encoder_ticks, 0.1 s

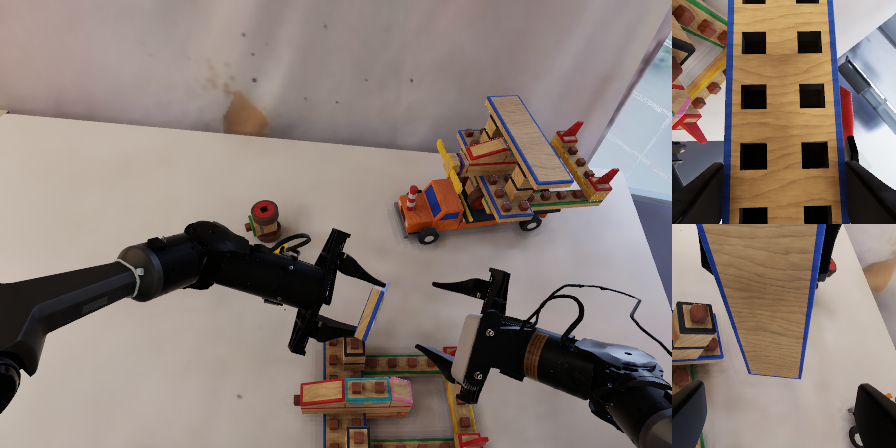R joints 3 79 -31 -93 -49 20, 283 -132 181, 46 74 -49, 83 -17 53, 78. L joints -27 98 -59 -82 50 -25, 283 -38 192, 7 -87 -48, 79 -25 56, 63. Camera 2 -36 733, 60 8 -79, 13 -99 0
2080,2946,1691,992,1489,2273,78,1737,3167,1377,1114,2616,1760,63

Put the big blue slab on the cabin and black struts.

2080,2946,1692,992,1490,2273,79,1727,3190,1372,1043,2645,1794,23
